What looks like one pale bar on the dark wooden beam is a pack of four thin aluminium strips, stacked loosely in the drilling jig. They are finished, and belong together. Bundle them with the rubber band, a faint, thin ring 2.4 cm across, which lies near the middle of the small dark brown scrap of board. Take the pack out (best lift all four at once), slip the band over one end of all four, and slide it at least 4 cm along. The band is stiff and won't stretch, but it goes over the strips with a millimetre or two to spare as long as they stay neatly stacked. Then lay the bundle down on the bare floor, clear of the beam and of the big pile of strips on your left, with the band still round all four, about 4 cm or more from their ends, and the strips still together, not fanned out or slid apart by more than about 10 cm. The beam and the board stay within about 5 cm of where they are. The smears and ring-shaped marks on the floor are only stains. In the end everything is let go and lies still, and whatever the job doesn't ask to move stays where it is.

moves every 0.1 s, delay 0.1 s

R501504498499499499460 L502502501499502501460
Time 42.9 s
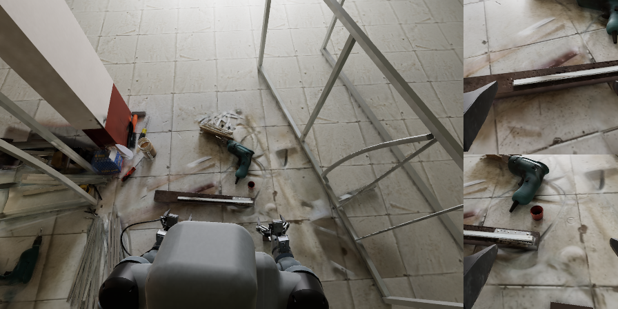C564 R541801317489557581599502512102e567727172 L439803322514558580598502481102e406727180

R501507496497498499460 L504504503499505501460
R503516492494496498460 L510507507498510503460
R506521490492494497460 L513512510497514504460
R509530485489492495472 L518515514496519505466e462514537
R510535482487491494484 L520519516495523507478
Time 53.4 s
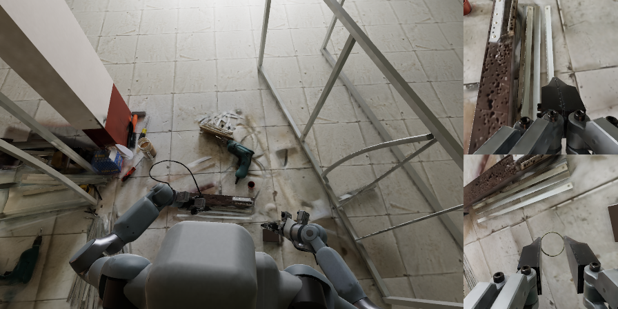C564 R535816307446579527577560478022e608723207 L474828327567574497495501400000e379741258

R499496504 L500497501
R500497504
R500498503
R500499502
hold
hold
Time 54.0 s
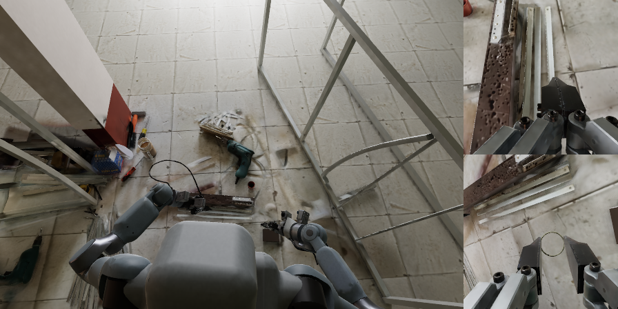C564 R535815308446579528577560478022e608723207 L474828328567574497495501400000e379741258

hold
L500505501500500501523
L501511501500500503523
L502524501500500507519
L503532501500500509500
L503536502500500510500
L502537502500500511500
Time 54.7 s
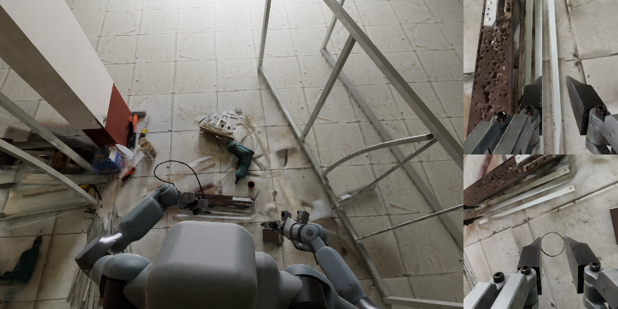C564 R535815308446579528577560478022e608723207 L473837329559581498494501400023e383743261

L503536502500500510500
L503535502501500509500
L501529501500500507500
L501523499500500504500
L500516501
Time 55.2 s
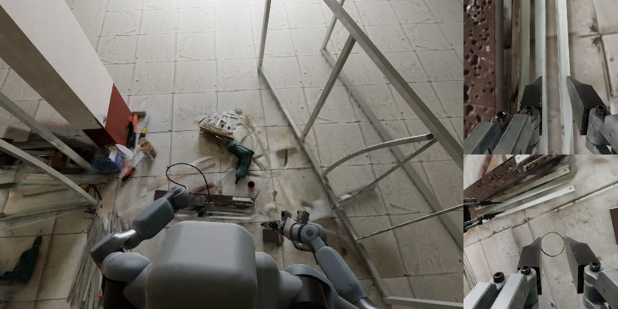C564 R535815308446579528577560478022e608723207 L474853330546589499494502400023e391748265

L500512499
L501508499
L501506499
L502503497
L502502495
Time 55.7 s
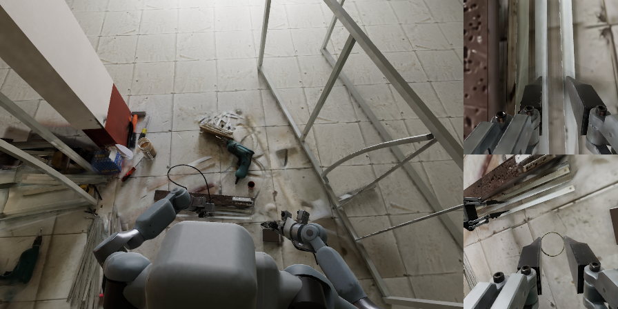C564 R535815308446579528577560478022e608723207 L473857330545589499494502400023e392749265

L502502492
L500502490
L499502488
L499501488
L500501488
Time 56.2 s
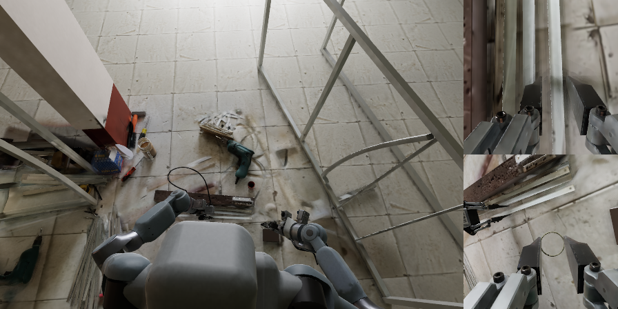C564 R535815308446579528577560478022e608723207 L474857326545589499494502400023e391749263

L500501489
L500501489
L499501490
L499500493
L499499496
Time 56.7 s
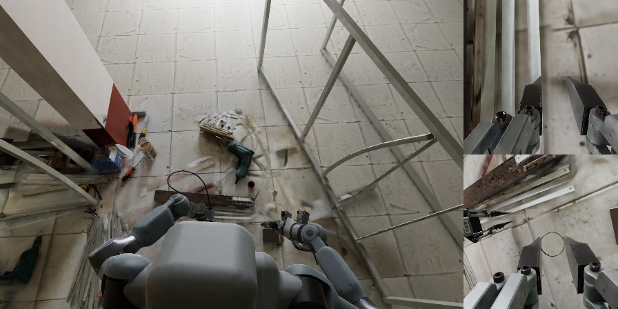C564 R535815308446579528577560478022e608723207 L473857321546589499494502400023e389748260

L500494499500500500477
L500491500500500500477
L501489506503500500487
L501490511506500500500
L501494519511500499500
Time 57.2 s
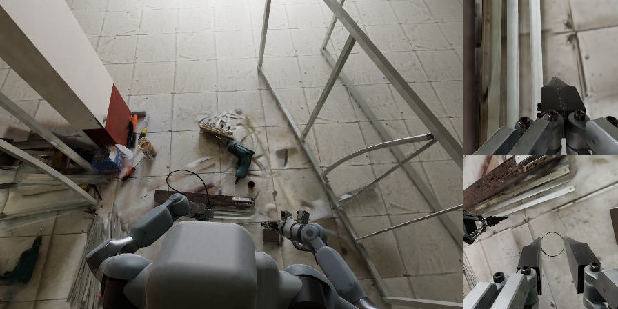C564 R535815308446579528577560478022e608723207 L473853323545589501494505400000e388747259

L501497525514500499500
L501499526514500499500
L502498526514500499500
L501499518511499500500
L501501510507500500500
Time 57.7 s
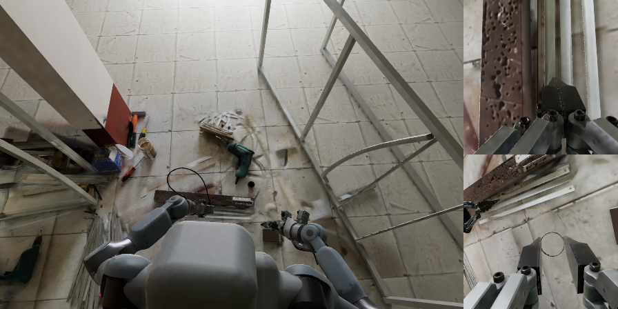C564 R535815308446579528577560478022e608723207 L474851336547585523494529404000e387747257

L503501503
L502501501
L502502499
L502502499
L502501499
L501501499
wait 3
L501501497497500500523
L500502495495500500523
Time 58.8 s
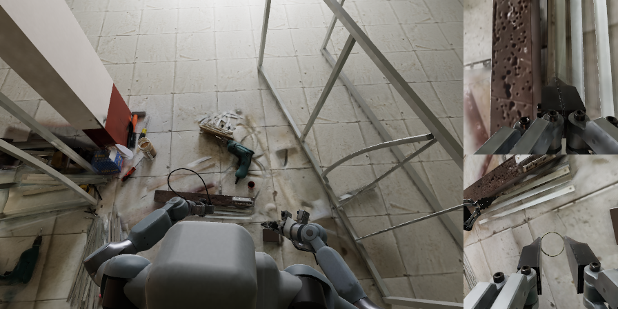C564 R535815308446579528577560478022e608723207 L474851337547584525494532405002e387747257

L500502492490499500519
L499503489486499501500
L499503490485500501500
L499504490485500501500
L498506493489500501500
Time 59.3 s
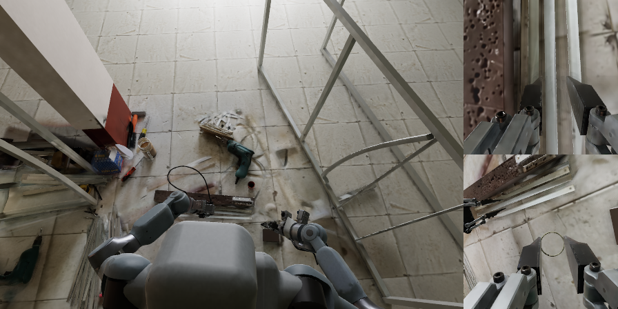C564 R535815308446579528577560478022e608723207 L474853331546588507493511401023e390748261

L498508496493500501500
L498509498496500501500
L500508499
L500506500
L499505501
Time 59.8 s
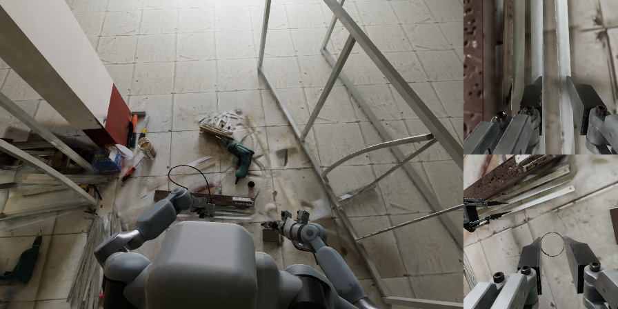C564 R535815308446579528577560478022e608723207 L474857329545589498493501400023e393749265

L499504502
L498504501
L497504500
L496504500
L496504500
L496504499
L496504499
L496504499
L496504499
L496504499
L496504499
L496504499
L496504499
L496504499
L496504499
L496504498
L496504497
L496504494
L495504490
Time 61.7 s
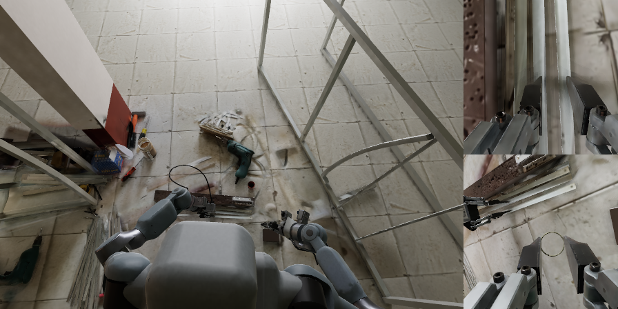C564 R535815308446579528577560478022e608723207 L475857329546589499493502400023e394750265

L495504486
L494504484
L494504485
L493504485
L494504485
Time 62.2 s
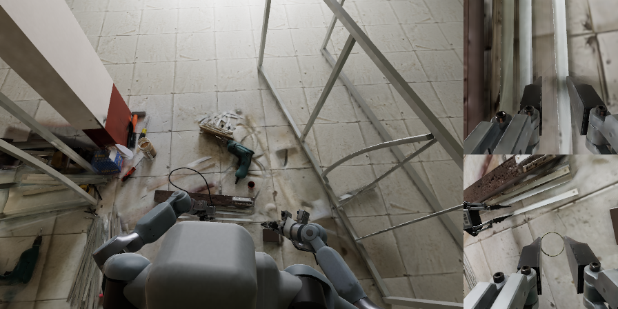C564 R535815308446579528577560478022e608723207 L475857325546589499493503400023e392749262

L494504485
L494504487
L496502491
L496499493
L496497495
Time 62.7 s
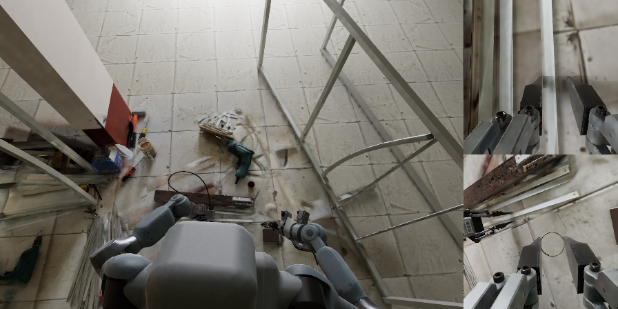C564 R535815308446579528577560478022e608723207 L474858321546589499493502400023e390749260

L497492498500500500477
L499487501501500500477
L499488509505499500487
L500490516508500499500
L499494522511500499500
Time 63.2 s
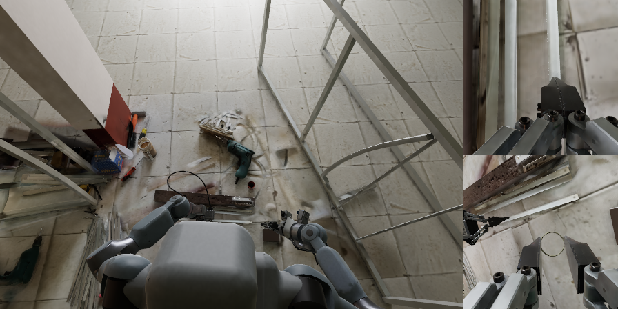C564 R535815308446579528577560478022e608723207 L474854322546589503494506400000e388748258

L499497528514500500500
L499498526514500500500
L500497524513500499500
L500497518509500499500
L499499512506499499500
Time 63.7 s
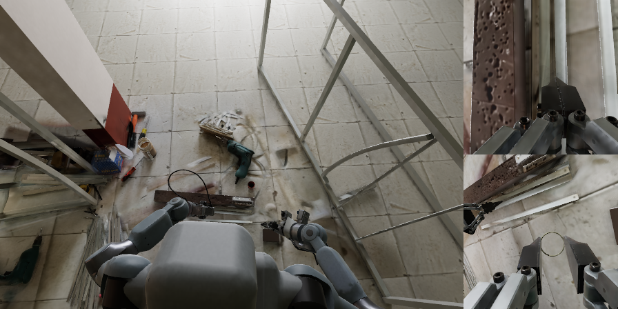C564 R535815308446579528577560478022e608723207 L474853335547585523494529404000e387748256

L499500506
hold
hold
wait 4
L500501499497500501518
L500502498494500501518
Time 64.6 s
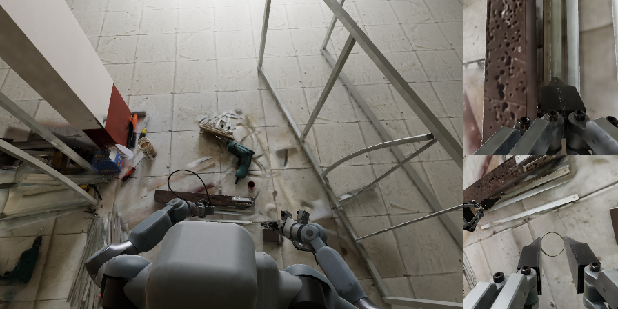C564 R535815308446579528577560478022e608723207 L474853337547584526495532405001e388748256

L501502496488500501515
L500504493483500501500
L500504496484500501500
L499505497485500501500
L498506498490500501500
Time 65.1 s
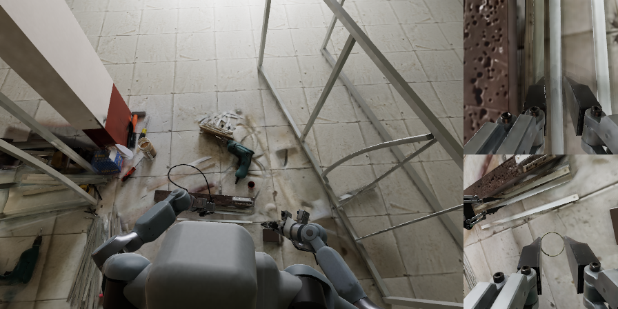C564 R535815308446579528577560478022e608723207 L475854333546589504494508401018e392749263

L498507501495500501500
L498507499
L500506499
L500504500
L500503500
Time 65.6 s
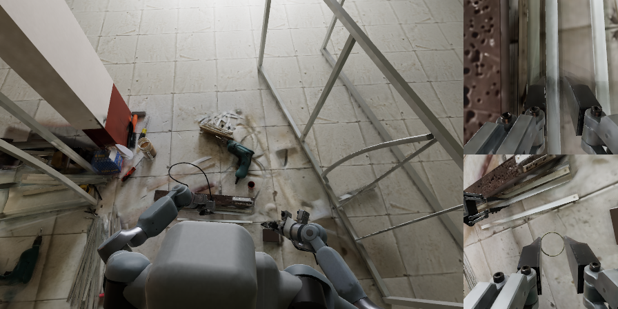C564 R535815308446579528577560478022e608723207 L474858332545589498494501400018e395750267

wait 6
L500501499
L500501497
L499501494
L499500490
L498500487
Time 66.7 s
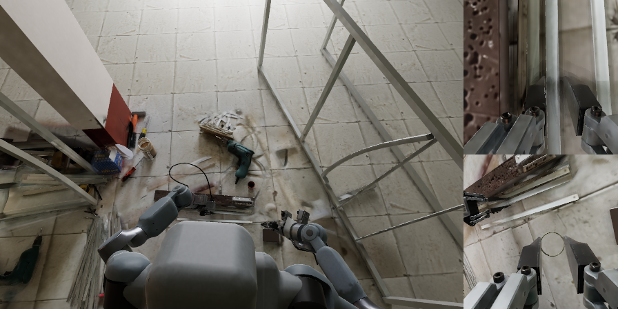C564 R535815308446579528577560478022e608723207 L475858332545589498494502400018e395750267

L498501487
L498500488
L498500488
L498497492500500501483
L498494495500500500483
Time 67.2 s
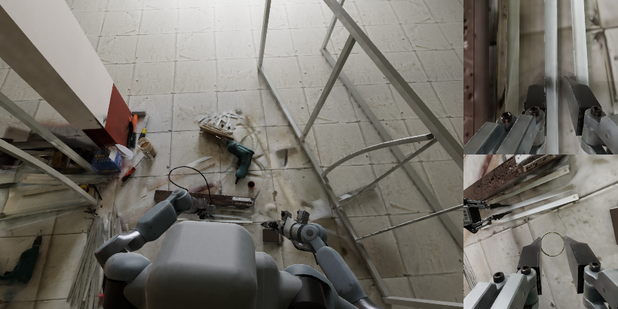C564 R535815308446579528577560478022e608723207 L474858327545589498494501400015e393750264

L499490502503500500490
L499489507507500500490
L501492513513500499490
L501496516517500498490
L501499516518501498490
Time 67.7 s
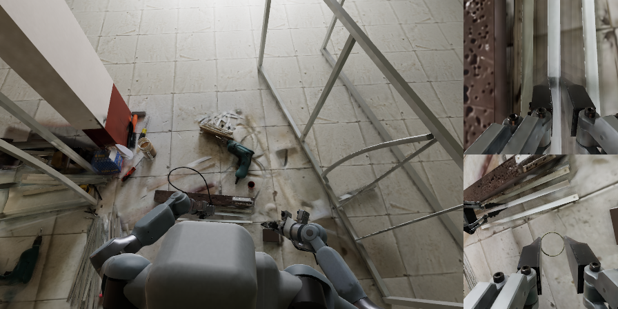C564 R535815308446579528577560478022e608723207 L474855331545588511494515401011e390749260

L501499516518501499490
L501499516518500499490
L501499515518500499490
L500500509513500499490
L500502504508500499490
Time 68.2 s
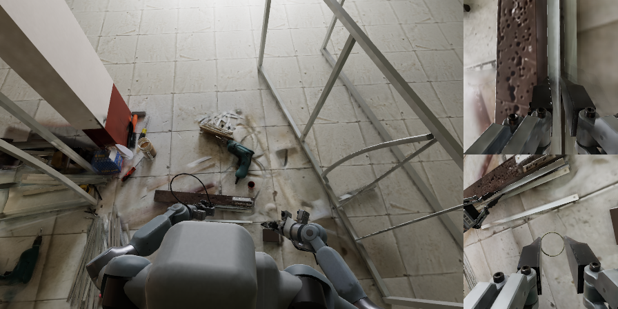C564 R535815308446579528577560478022e608723207 L475854341548579539495547412011e389749252

L501500502503500500490
hold
hold
L502498501
L502498501
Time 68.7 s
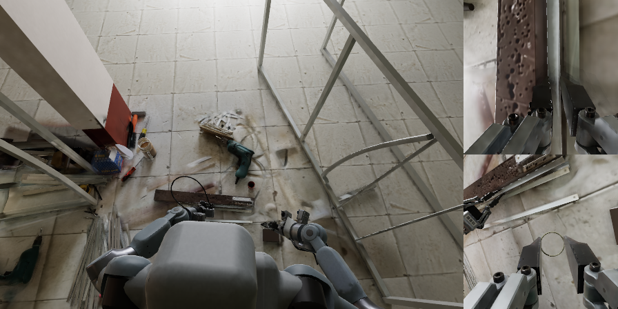C564 R535815308446579528577560478022e608723207 L474855342547577543495551414011e389749251

L502498501
hold
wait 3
L499499498
L499498495498500500490
L498499488493500500490
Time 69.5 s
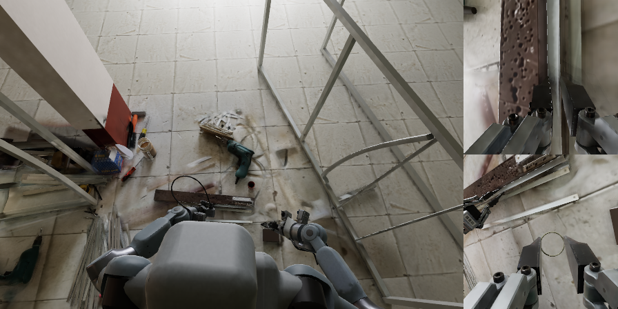C564 R535815308446579528577560478022e608723207 L475854341548577542495550414011e389749251

L496499485489500500490
L497499486486500501490
L497499487483500501490
L498499487482500501490
L497501488482500501490
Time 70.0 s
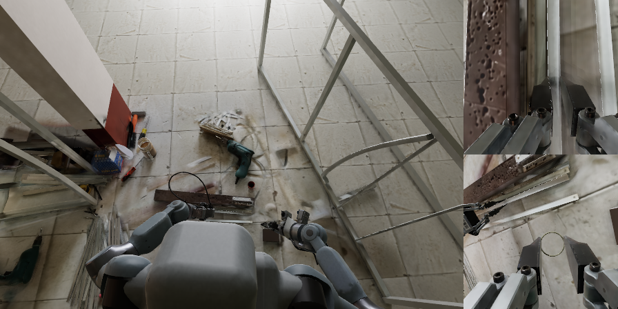C564 R535815308446579528577560478022e608723207 L475854332547586521494527404011e389749255

L498503488483500501490
L497504490485499502490
L498506493490499501490
L498507496495500500490
L497508497
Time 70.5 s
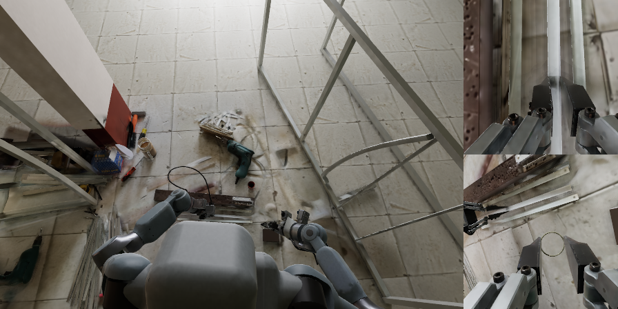C564 R535815308446579528577560478022e608723207 L474855327545589500494503400011e392750262

L499507498
L500505498499500500514
L499503499500500501509
L499502500500500501507
hold
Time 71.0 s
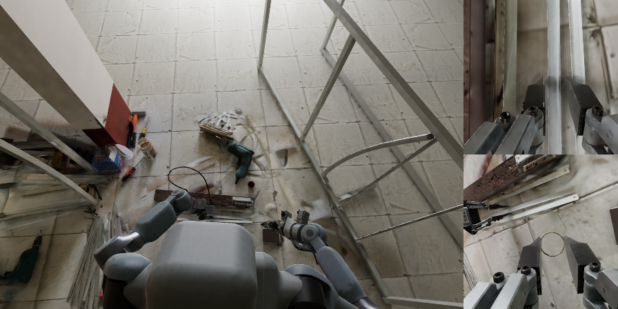C564 R535815308446579528577560478022e608723207 L474858327545589498494501400019e393750263

hold
L499501499
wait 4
L499498500
L499496500
L500491501501500499500
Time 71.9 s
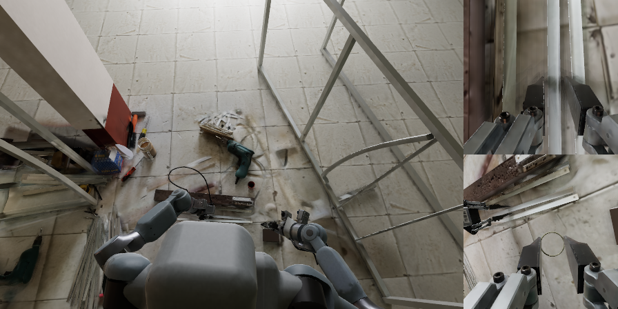C564 R535815308446579528577560478022e608723207 L474857327544590498494501400020e393750263

L500488501502500499500
L500490506507500499500
L501492510511500499500
L501496511515501499481
L502498513517501499481
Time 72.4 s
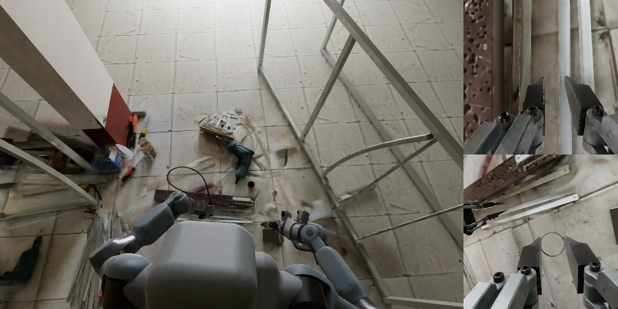C564 R535815308446579528577560478022e608723207 L474854331546588509494514401016e390749259

L502500512517500499490
L502500514517500499500
L501501514516500499500
L500502514515500499500
L500505509510500499500
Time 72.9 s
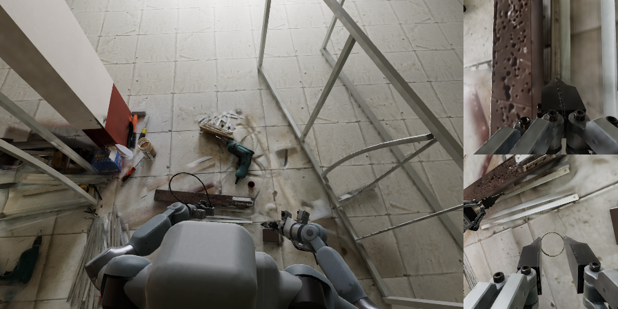C564 R535815308446579528577560478022e608723207 L474853340547580537495544410000e388749252

L502507504506501499500
L501505503
L500505500
L501502500
L502500501
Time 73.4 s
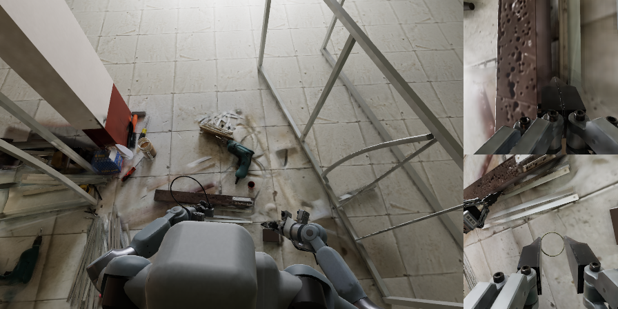C564 R535815308446579528577560478022e608723207 L474856342548577542495551414000e389750251

L502499501
L502499501
L502499500
L502499500
L502499500
L502499500
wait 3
L501500501
L501501501
L500503502
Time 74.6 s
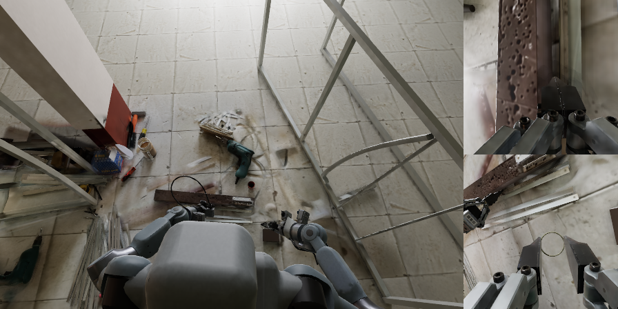C564 R535815308446579528577560478022e608723207 L475855342549576543494551414000e390750251

L499505502
L499506501
L499505500
L498504499
L498502500
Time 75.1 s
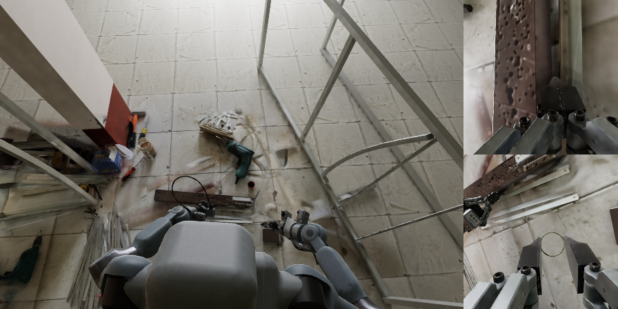C564 R535815308446579528577560478022e608723207 L475857343549576543494551414000e391751251

L499501498
L499501496
L498502494
L497502492
L496502491
L497501491
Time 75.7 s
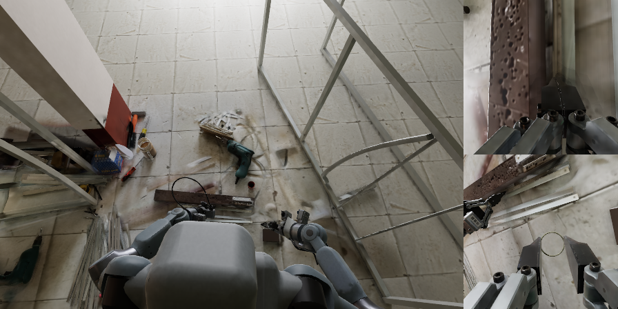C564 R535815308446579528577560478022e608723207 L475857341549576543495551414000e390750250

L497500494
L497500496
L497497498499499501519
L497494498498499501519
L497493496493500501516
